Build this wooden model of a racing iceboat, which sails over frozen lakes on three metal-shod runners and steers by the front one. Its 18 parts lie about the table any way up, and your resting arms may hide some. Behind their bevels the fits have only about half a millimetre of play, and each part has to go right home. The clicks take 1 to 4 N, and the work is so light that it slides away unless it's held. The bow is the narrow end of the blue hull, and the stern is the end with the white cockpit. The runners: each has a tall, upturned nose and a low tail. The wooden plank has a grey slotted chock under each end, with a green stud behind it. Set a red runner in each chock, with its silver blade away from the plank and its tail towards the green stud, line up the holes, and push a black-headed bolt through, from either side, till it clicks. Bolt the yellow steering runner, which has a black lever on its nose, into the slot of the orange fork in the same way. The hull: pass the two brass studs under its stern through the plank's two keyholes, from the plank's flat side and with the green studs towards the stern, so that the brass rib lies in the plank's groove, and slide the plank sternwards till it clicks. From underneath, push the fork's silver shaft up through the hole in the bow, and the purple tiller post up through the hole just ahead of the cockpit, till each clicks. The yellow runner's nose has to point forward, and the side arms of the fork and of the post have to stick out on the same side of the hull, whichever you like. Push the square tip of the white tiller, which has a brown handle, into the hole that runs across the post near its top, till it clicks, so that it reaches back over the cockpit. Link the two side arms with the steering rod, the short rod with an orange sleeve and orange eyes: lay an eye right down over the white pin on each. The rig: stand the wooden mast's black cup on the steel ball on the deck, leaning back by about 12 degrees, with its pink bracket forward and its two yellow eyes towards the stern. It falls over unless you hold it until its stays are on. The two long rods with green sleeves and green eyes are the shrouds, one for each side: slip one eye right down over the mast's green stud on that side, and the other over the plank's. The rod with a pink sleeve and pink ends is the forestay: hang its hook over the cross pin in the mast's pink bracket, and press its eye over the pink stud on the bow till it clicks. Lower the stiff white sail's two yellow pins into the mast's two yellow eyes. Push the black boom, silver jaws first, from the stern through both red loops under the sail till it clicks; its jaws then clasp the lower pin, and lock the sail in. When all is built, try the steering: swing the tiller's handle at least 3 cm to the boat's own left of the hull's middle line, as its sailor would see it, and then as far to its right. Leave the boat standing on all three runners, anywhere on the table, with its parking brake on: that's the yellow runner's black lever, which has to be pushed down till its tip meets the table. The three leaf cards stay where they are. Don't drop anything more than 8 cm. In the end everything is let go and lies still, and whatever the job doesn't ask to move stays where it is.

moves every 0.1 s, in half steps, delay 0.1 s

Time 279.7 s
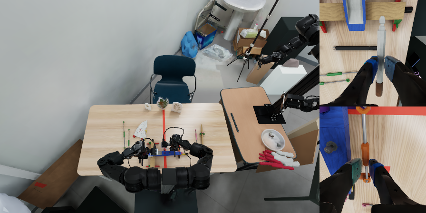C560 R531825335500600498499502600008e576755308 L481804316511599495502495400009e431743288

hold
hold
hold
R502502500500500498492
R502506500500500494492
R500506500500500492492
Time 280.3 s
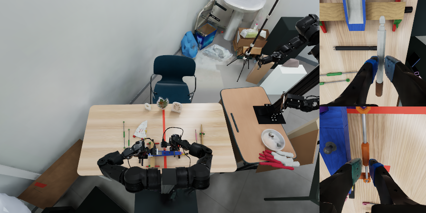C560 R531825335502600497500503600008e574756308 L481804316511599495502495400009e431743288

R500508500502500494492
R502508500501500490492
R502510498501500486492
R498506498500500492492
hold
